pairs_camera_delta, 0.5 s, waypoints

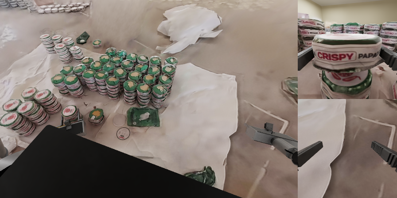R 565 149 749, 25 -14 96, 95 24 -21, 92. L -491 86 889, -32 -77 55, 95 -27 17, 88. Base. Head 20 52. Camera 848, -1 -62 -79

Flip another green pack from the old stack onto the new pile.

R: position x=+0 y=+0 z=+0 rotation rx=-0.1 ry=+0.0 rz=+0.1 | L: position x=-2 y=+10 z=+15 rotation rx=-0.1 ry=-1.4 rz=+0.5 grip=+4 | base forward=+0 left=+0 turn_left=+0.0 | head pan=-0.1 tilt=-0.1
